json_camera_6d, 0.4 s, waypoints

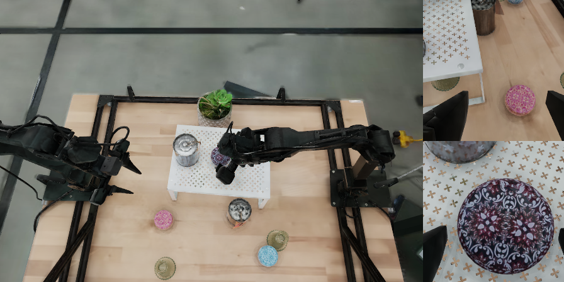R 41 52 920, -49 12 86, 48 -79 38, 79. L -223 116 828, 72 47 50, -27 87 -42, 56. Camera 1041, 0 -43 -90
{"right": {"position": [0.041, 0.052, 0.920], "rotation": [-0.727, -0.604, -0.325, 0.484, -0.787, 0.382], "gripper": 0.079}, "left": {"position": [-0.223, 0.116, 0.828], "rotation": [0.634, -0.164, -0.755, -0.274, 0.866, -0.418], "gripper": 0.056}}

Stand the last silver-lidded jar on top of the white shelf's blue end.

{"right": {"position": [0.078, 0.088, 0.868], "rotation": [-0.686, -0.679, -0.260, 0.596, -0.730, 0.335], "gripper": 0.080}, "left": {"position": [-0.223, 0.116, 0.828], "rotation": [0.634, -0.164, -0.755, -0.274, 0.866, -0.418], "gripper": 0.056}}
